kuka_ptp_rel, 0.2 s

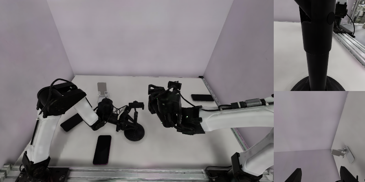R joints 69 88 54 22 53 98, 274 -55 267, 95 27 -14, -13 -7 -99, 57. L joints -40 125 46 63 63 8, 226 14 72, -24 -96 -14, -97 23 11, 17. Camera -175 8 661, 75 0 -66, 1 -100 1

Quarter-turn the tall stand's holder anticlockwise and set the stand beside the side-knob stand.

R: GRIP(55.5)
L: PTP_REL {A1 1.92, A2 -0.74, A3 2.93, A4 -3.97, A5 0.96, A6 0.39}
L: GRIP(3.7)
